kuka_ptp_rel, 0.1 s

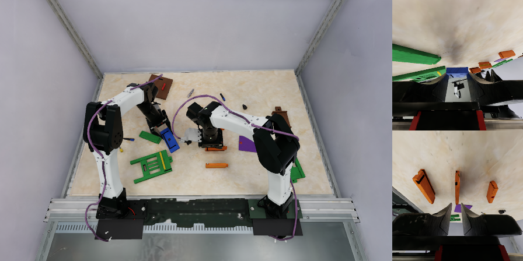R joints 45 112 83 -63 3 -46, 259 -95 62, -1 -5 -100, 100 1 -1, 24. L joints -13 123 92 -65 23 -36, 325 142 51, -20 -38 -90, 45 -86 26, 46. Camera -108 -19 862, 48 3 -88, 0 -100 -3

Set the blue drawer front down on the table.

R: PTP_REL {A1 0.00, A2 -0.04, A3 0.07, A4 -0.02, A5 0.01, A6 0.00}
R: GRIP(24.0)
L: GRIP(34.1)
